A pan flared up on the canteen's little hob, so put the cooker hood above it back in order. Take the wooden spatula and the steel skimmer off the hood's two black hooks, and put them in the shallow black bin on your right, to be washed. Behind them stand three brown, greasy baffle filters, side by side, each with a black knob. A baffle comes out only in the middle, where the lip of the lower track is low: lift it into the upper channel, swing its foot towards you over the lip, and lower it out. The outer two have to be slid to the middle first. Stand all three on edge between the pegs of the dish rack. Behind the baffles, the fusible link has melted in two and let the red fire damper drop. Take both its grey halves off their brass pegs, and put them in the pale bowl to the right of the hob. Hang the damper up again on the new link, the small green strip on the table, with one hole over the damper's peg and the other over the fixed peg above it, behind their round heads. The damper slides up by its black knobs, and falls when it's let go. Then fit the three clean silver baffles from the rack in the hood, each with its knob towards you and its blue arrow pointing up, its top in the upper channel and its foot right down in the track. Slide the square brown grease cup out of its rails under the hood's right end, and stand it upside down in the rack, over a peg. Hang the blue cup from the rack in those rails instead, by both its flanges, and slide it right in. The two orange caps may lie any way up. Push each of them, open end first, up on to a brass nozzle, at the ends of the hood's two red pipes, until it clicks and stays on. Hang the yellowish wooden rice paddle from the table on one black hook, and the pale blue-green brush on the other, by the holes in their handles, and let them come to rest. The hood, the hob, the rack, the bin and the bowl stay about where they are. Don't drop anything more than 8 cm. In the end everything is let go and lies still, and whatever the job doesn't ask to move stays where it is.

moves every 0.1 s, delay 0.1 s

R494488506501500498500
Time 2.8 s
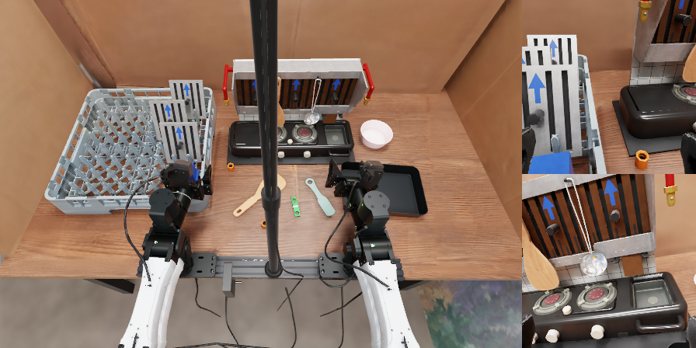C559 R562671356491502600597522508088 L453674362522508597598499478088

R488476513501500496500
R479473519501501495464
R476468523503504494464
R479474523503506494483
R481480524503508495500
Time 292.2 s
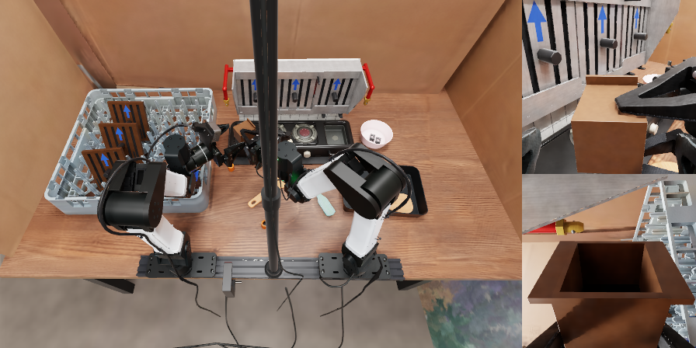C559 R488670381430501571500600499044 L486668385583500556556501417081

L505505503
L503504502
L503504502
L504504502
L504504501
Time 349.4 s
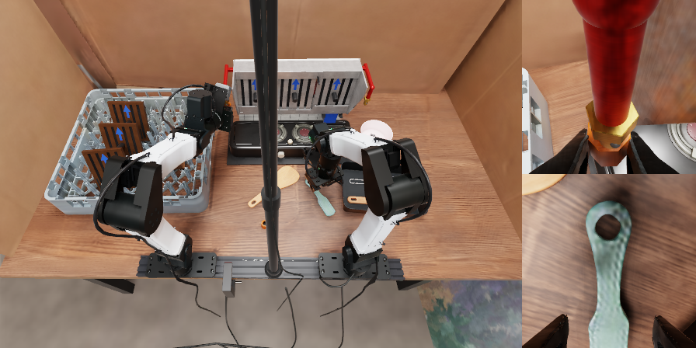C559 R550711356500600498591501542048 L476669412533544583593500463022

L500467499508500499490
L501471500508500499490
L501474500507500499490
L501479500506500499490
L501481500505500499490
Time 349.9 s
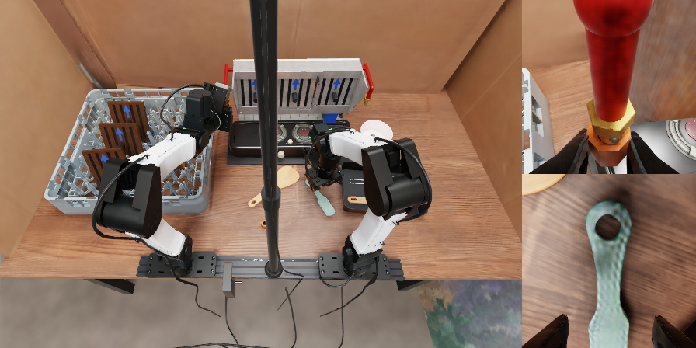C559 R550711356500600498591501542048 L476668411533544583593500463022

L501482500505500499490
L501482500505500499490
L501482500505500499490
L501482500505500499490
L501482500505500499490
L501482500505500499490
L500482500504500499490
L500484501504500499490
L500487501504500499490
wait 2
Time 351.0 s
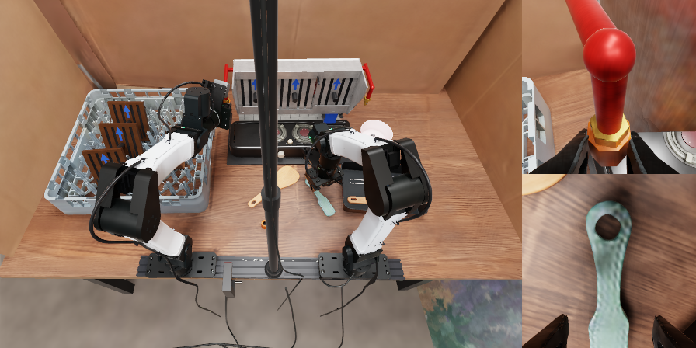C559 R550711356500600498591501542048 L476664411534541585593500463022

R499506502
R497513503500502500500
R498518502
R499522498498502499500
R500520497498502499500
R501518496
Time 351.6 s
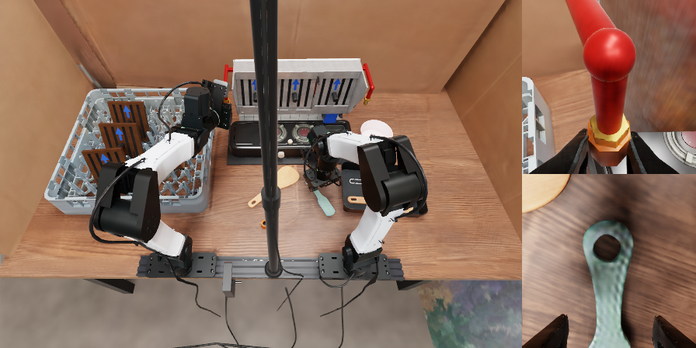C559 R549716358500600500591500542048 L476664411534541585593500463022

R501516496
R501514496
R501510497
R501507497
R500505498498500499460
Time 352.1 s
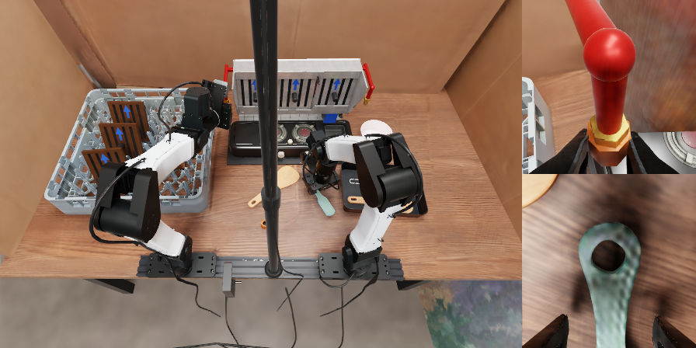C559 R549720358500600500591500541048 L476664411534541585593500463022

R500505498498500499460
R500505498498501500476
R501504498498501500480
R501504498498501500480
R501504499498501499480
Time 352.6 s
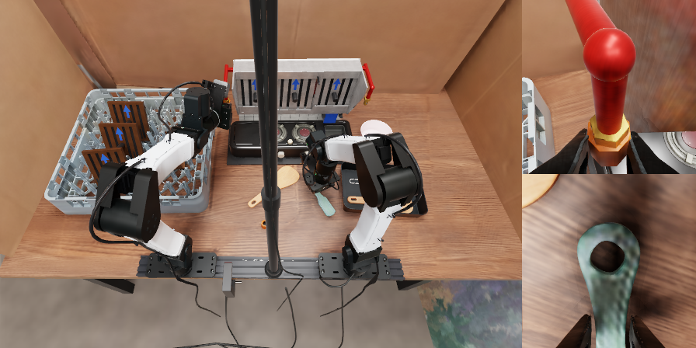C559 R548720358500600500591500541021 L476664411534541585593500463022

R499489504500501500490
R498474510502501501490
R498470506501500501490
R499469505502498501490
R499475505503498501490
R498480509505499502490
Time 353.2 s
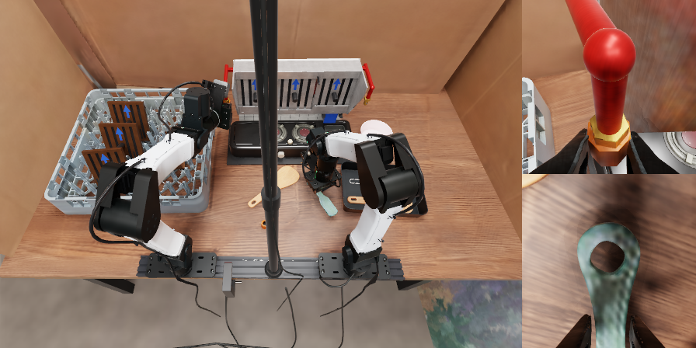C559 R549716355501600494591501541021 L476664411534541585593500463022

R497484511506499502490
R497485510506499502490
R498485510505499502490
R498485510505499502490
R498488509504499501490
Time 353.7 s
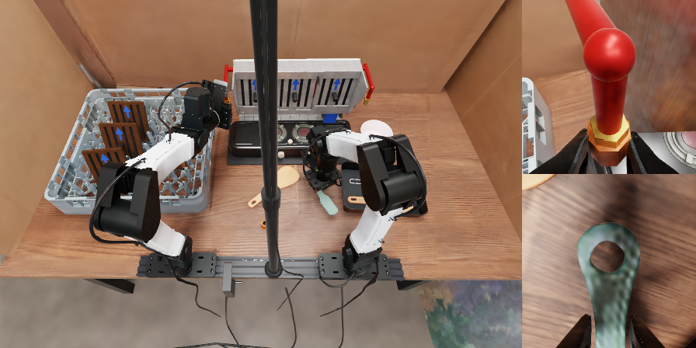C559 R549714356501600495591501541021 L476664411534541585593500463022

R499493506503499501490
R500497502
hold
hold
hold
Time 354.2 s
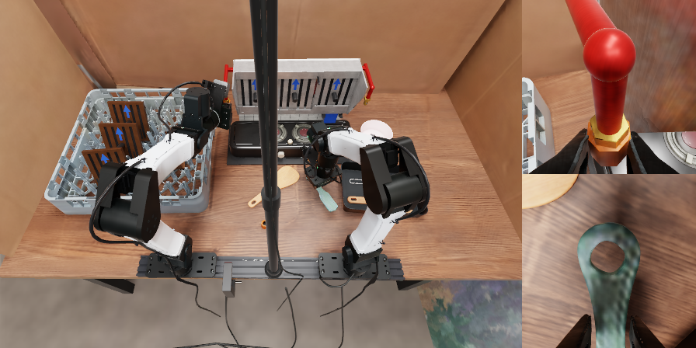C559 R548711358500600499591500542021 L476664411534541585593501463022

hold
R502501502504502499490
R504503505508503498490
R502496509513505500490
R501491508516506501490
R499483508518507503490
R498478507519508504490
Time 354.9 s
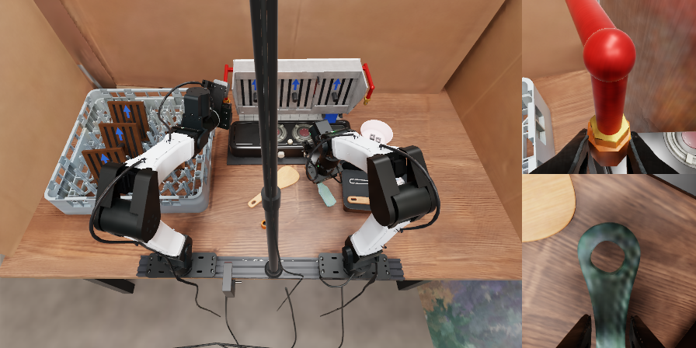C559 R548707363497599517592496539021 L476664411534541585593501463022

R498478505519509504490
R499479504518509505490
R500481504518509505490
R501483506518509505490
R501487507518509505490
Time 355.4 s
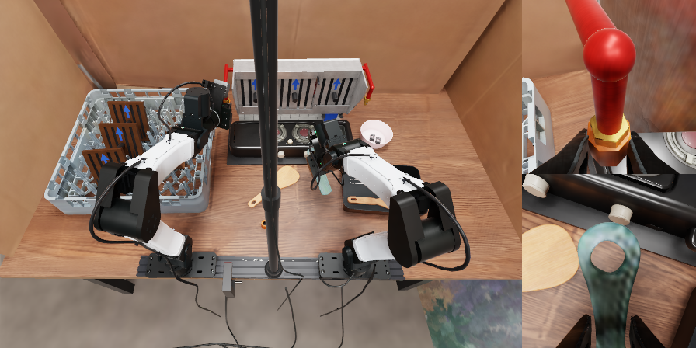C559 R546693369492587549595492530021 L476664411534541585593500463022

R502490508518509504490
R503492510518509504490 L500500500500500500514
R503493512518509503490 L500500500500500500508
R504494512518509503490 L500502500
R505495512518508503490 L499516496493500502500
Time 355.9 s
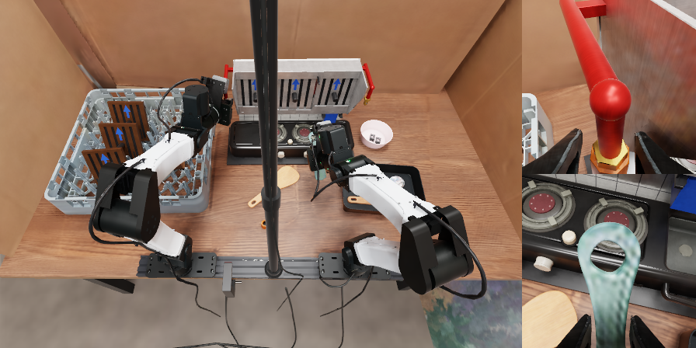C559 R544683376491565576598491520021 L476659412534535587593501463031

R506498509515508502490 L494527487489499502500
R506503507511507501490 L489533480488499503500
R505505506509506501490 L485536475488498502500
R505500507512507502490 L484518471494499501500
R504498507514507502490 L487498469499500500500
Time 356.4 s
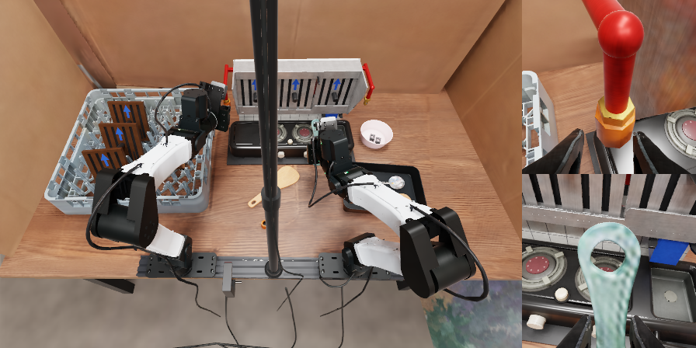C559 R545676382493541591599492511021 L473665408532543584593500464030

R505498505513507502490 L482491467501497500500
R507500503511506502490 L475498465499494500500
R506502502508506502490 L473513468494492500500
R508502504507506502490 L467522473492488500500
R510500506507506502490 L461524476493485500500
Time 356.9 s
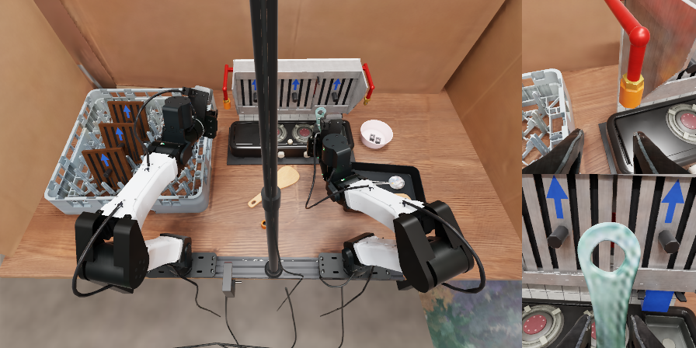C559 R545666386497515599600497504021 L465655396529538588595500469030

R512500507507506502490 L458525478493483500500
R508500514504504501490 L457525478493483501500
R504501522501502501490 L456525478492483500500
R499495528501501501490 L457526477492483500500
R497489528503499502490 L458525477493483500500
